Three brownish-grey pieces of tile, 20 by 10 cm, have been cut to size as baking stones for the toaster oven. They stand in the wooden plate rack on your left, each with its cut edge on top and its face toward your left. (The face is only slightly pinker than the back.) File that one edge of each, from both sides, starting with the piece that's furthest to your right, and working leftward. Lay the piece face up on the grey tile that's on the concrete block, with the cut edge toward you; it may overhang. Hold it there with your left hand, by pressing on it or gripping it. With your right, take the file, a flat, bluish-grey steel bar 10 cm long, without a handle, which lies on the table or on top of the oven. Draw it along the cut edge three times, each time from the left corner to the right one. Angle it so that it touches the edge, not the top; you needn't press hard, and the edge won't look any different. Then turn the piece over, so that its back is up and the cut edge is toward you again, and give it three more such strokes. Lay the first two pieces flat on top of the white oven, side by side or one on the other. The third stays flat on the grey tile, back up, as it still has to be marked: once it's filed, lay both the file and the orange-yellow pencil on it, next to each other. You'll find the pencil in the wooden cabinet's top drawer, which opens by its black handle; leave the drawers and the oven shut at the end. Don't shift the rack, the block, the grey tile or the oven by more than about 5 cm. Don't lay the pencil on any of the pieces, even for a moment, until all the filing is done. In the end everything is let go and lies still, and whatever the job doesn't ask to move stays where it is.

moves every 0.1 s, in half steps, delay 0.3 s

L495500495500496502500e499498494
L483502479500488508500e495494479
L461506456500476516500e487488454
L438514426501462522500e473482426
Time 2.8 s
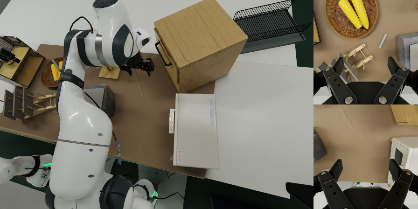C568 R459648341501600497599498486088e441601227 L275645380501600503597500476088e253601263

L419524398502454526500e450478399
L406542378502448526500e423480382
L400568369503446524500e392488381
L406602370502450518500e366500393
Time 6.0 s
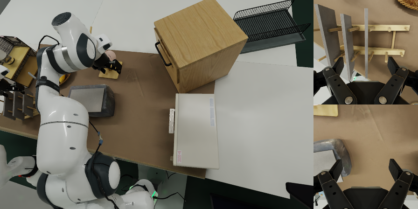C568 R412662358505600505598496483088e427605236 L247681345473596492592528528088e217604242

R304530504519506502500e415536505
R297526492521506503500e410538494
R264528473526506504500e399542482
R244530449526504504500e393544472
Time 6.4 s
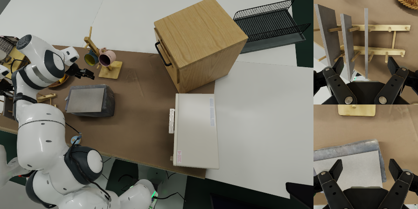C568 R370672359506599515598497481088e412610238 L247681345473596492592528528088e217603242

R251528437526502506500e395546465
R284520437524502507500e409542464
R327512446520502508500e426538466
R372504460516502509500e444530472
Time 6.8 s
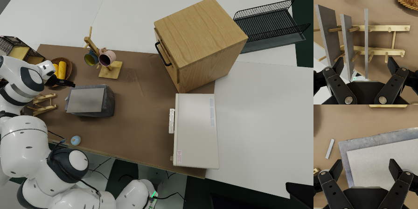C568 R335677351504597525598501480088e399614234 L247681345473596492592528528088e217603242

R418496482514502507500e463522482
R459492501509502504500e478516493
R484490512505504503500
R494490518
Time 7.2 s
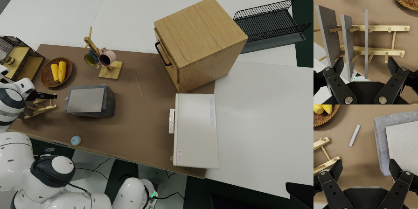C568 R308681339501594534598505481088e389619228 L247681345473596493592528528088e217603242

R495490515
R492492510
R490494509
R492496508
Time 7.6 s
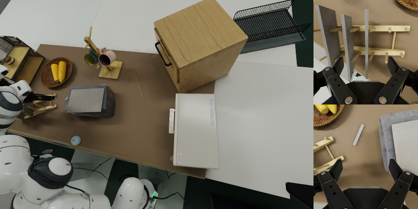C568 R305681339501593536598506481088e387620227 L247681345473596492592528529088e217603242

R493498506
hold
hold
hold
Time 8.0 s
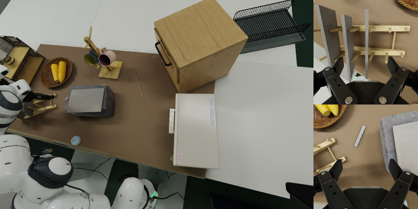C568 R304680340500593537598508480088e386621228 L247681345473596492592528529088e217603242

R503498497
R505498497
R505500495
R505500495
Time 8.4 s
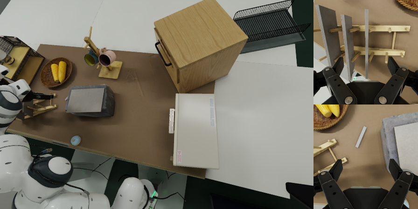C568 R304680341500593537598508480088e386621228 L247681345473596493592528529088e217603242

R503500495
R503500495
R503500495
R501498498
R492524508500498500460 L500510498500500498460
R480550521500498500460 L495518497500500498460
R471574533500498500460 L493526497500500498460
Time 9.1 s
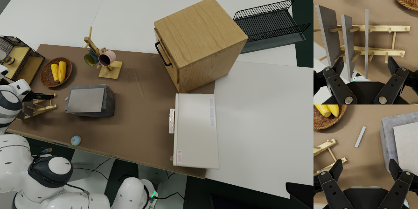C568 R304680341501593537598507480088e385621228 L247681345473596493592528529088e217603242

R464590547502498501472 L493534496500500498470
R458594559503498503488 L493542497500502498485
R455592562505498503495 L494544499500502498495
R457590563505498503500 L494546499
